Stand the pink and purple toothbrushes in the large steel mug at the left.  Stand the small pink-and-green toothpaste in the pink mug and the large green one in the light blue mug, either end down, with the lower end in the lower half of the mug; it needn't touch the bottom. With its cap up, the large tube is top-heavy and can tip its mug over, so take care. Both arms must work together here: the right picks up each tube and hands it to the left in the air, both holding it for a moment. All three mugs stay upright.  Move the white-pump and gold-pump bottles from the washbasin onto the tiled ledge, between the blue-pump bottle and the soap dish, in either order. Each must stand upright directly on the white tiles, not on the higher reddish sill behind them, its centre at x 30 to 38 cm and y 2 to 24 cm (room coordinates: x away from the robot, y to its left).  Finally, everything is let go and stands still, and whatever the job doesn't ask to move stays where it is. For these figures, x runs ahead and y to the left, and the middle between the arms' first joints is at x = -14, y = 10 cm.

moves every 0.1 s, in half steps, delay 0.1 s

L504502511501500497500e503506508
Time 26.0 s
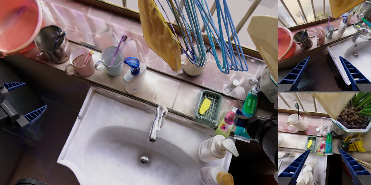C570 R584668291515580557597498477103e609622199 L418674307556558560573501432102e384670212

L515508544508502493500e508524529
L534516582516504486500e516544556
L558524609520508483500e527556580
L581528623520510485500e536558595
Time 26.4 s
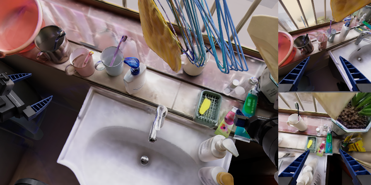C570 R584668291515580557597498477103e609622199 L423677321561548564571502430102e387675221

L600528623521512489500e542552600
L610522607520514491500e544540593
L599516581515512495500e541528577
L567508549510508499500e527514550
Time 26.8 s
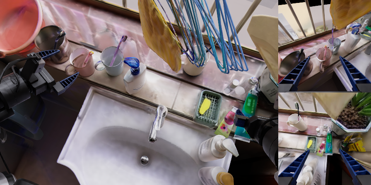C570 R584668291515580557597498477103e609622199 L443682343568535564566509425102e394683237

L528502522e512504523
L506502506
hold
hold
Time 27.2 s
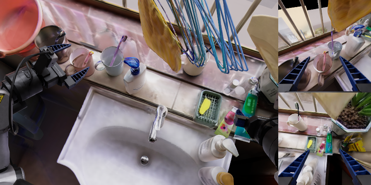C570 R584668291515580557597498477103e609622199 L446682345569534564565510424102e396685241

hold
L505506509500500500460
L511510515498500501460
L514512516497500499460
L513510515499500498461
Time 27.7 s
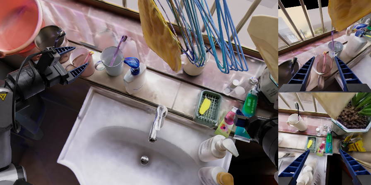C570 R584668291515580557597498477103e609622199 L448684347569535563565509424058e397685243

L510510511500500500473
L509508509500500500488
L509508509
L509508509
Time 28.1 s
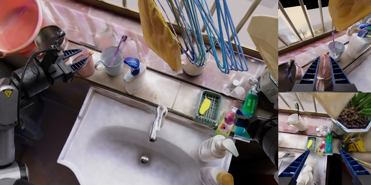C570 R584668291515580557597498477103e609622199 L450686350569534563565509424032e398686245

L509508509
L507506508
L506506506
L506506506
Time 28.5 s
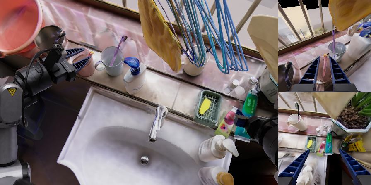C570 R584668291515580557597498477103e609622199 L452687351569534563565509424032e399686246

L506506506
L506506504
L504504505
L504504505
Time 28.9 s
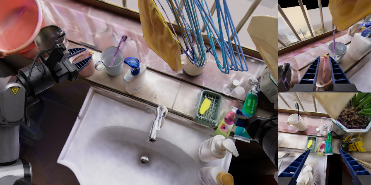C570 R584668291515580557597498477103e609622199 L453688352569534563565509424032e400687247

L504504505
L506506504
L506506504
L504504505
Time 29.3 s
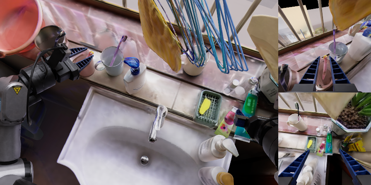C570 R584668291515580557597498477103e609622199 L454689353569534563565509424032e401687247

L504504505
L504504505
L506504504
L503502503497500499467
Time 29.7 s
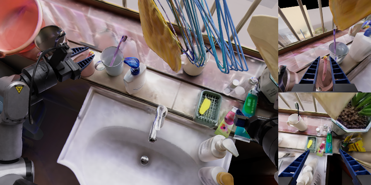C570 R584668291515580557597498477103e609622199 L454690354569534563565509424032e401687248

L501502502497500499467
L500500500500500500480
L500500500500500500492
L499500498500500500492
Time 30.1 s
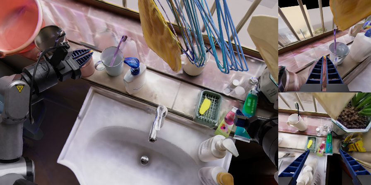C570 R584668291515580557597498477103e609622199 L455690354569534563565508424008e401687249

L499500498500500500492
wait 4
L501484502e498496507
L502444506e490486520
L503394508502496499492e483472537
L502362506506494500492e479462545
